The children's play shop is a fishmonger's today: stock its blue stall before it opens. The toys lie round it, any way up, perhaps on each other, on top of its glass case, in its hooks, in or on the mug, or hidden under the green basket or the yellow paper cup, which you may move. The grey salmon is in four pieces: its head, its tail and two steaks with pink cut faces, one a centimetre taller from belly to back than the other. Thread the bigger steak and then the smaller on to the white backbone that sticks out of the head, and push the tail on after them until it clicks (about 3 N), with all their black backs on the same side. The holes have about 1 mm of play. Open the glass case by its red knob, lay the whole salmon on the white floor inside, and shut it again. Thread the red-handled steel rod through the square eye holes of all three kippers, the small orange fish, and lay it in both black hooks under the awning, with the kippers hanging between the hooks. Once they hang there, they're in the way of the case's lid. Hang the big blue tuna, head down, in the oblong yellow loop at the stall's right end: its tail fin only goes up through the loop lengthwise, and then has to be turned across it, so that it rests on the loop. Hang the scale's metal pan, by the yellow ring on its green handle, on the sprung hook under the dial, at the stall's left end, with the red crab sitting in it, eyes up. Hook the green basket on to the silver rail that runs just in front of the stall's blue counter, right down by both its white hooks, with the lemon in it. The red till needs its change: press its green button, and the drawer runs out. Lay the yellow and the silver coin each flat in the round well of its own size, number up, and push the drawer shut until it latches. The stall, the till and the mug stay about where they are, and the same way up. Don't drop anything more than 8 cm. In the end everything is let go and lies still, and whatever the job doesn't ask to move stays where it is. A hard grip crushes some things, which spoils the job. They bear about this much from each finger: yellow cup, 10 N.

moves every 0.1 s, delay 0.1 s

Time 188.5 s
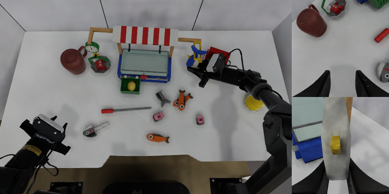C572 R546672338416537540542498591020 L433649277510570571575541449031

R500504498
R501505499
R501504500
R501503500
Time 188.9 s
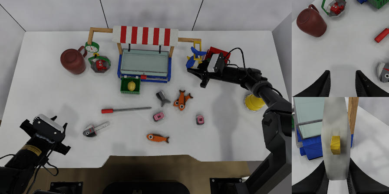C572 R546673338415537538540498592020 L433649277510570571575541449031

hold
hold
R501502500499500501535
R501502500499500501535
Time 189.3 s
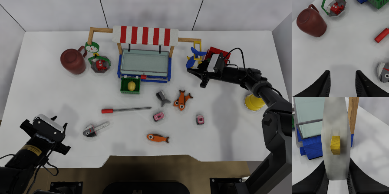C572 R546673338415537537540499592032 L433649277510570571575541449031

R501501500499501500523
hold
R502499501
hold
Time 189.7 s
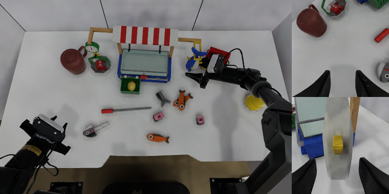C572 R546674338415537537539499592054 L433649277510570571575541449031

hold
hold
hold
hold
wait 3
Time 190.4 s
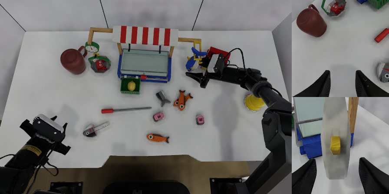C572 R546674338415537538540499592054 L433649277510570571575541449031

hold
R510496495
R521492489
R530488485500500499500
R531486481500499498500
R523486482503502497500
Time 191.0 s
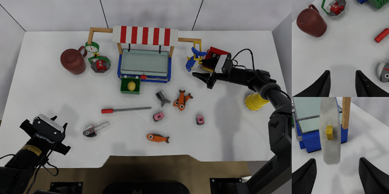C572 R556670336417538541543498590054 L433649277510570571575541449031

R516486485507504496500
R507485487511508493500
R504484492514511491500
R502483493515514489500
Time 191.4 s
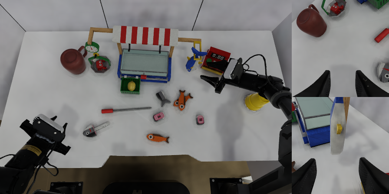C572 R560665331423539550550487586054 L433649277510570571575541449031

R500483492515514489500
R498483489513515488500
R498483486512516488500
R498482482510517488500 L502504499497503499500
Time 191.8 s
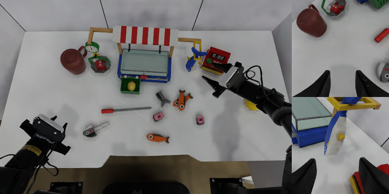C572 R561659327439539569561468573054 L433649277510570571575541449031

R499482478508518489500 L504509497494507499500
R502484473505520490500 L506515494491511499510
R505485468502521492500 L508519492489514498510
R509488464499521494500 L510524491487515497519
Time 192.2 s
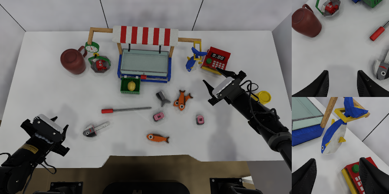C572 R561653318460540583570455555054 L434652276516574565572536441040

R512491461496521496500 L511526491487516497514
R510496471496515498500 L509521492489512497507
R511500470492513500500 L508523492489512497515
R512501467490512501500 L509527491488513496515
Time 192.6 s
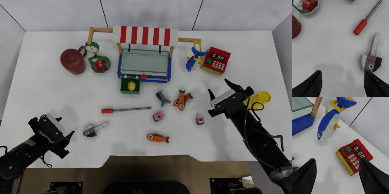C572 R564650308478543587578454543054 L436657274526579555565528429057

R511501469491510501500 L509525492489512497508
R511503467488509502500 L510528491488512496505
R510504466487508503500 L511529492488511496500
R508504466486506502500 L511530492488511495500
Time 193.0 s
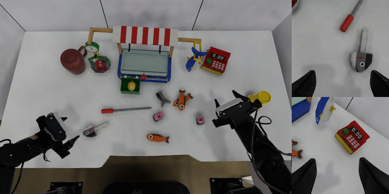C572 R570650295489554583584460537054 L438665274535584542556518419071

R505501471488503502500 L511527492489509496500
R503497477491500501500 L510523493491508496500
R501494483494498500500 L509520493492506497500
R500494487495498500500 L509517494494506497500
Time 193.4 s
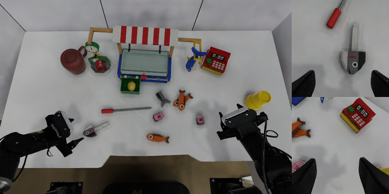C572 R571652285490565575586467539054 L440672273541586531550508414071

R501494490497499500500 L508515494495505498500
R501494493497499500500 L507513494495505498500
R501494494 L506512495495504498500
R501493494498499499500 L506512495495504498500
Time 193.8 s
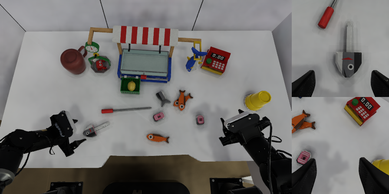C572 R572652281490569572586470541054 L442675273544586527546504411071

R501493494 L506512495496504499500
R501493496499499499500 L506510495496503499500
R500494500 L505508495497502499500
R500493502 L504506495497502499500
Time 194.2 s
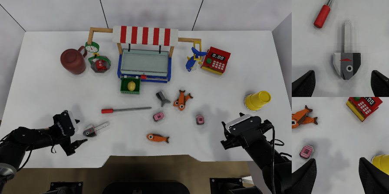C572 R572651279490571570586471542054 L442677273544586524545502411071

R500493503 L504505494497502499500
R500493504 L503505494497502499500
R500493504 L503505494498502499500
R500495503 L503504495
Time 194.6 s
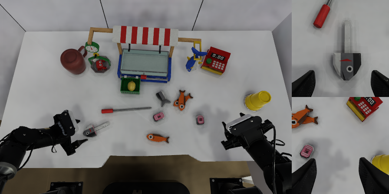C572 R573650279490570570586470542054 L443677273545586523544502410071

R500497502 L503503496
L502501498
hold
hold
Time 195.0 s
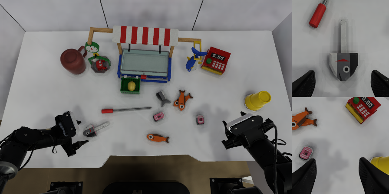C572 R573649280490570571585470542054 L443678272545586522543501410071

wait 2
L505508501
L508513503
L507513504
L505512507
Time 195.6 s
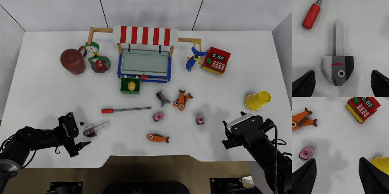C572 R573649280490570571585470542054 L446681272547586520542499409071

L504511507
L504510506501499500500
L503509506
L501507505
